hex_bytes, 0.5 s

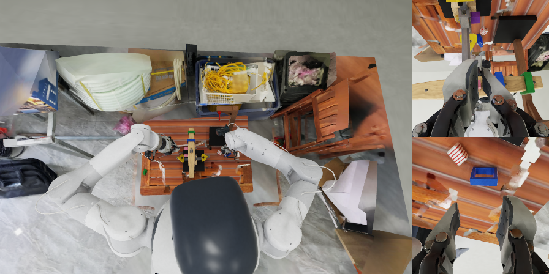R 130 1226 305, -7 100 1, 94 6 33, 42. L -144 1097 292, 48 88 6, -5 -5 100, 2. Camera 1325, 0 95 30, 100 0 0

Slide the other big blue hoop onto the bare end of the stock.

80C80F8E578B7C37EDA80800800800800800800F9E
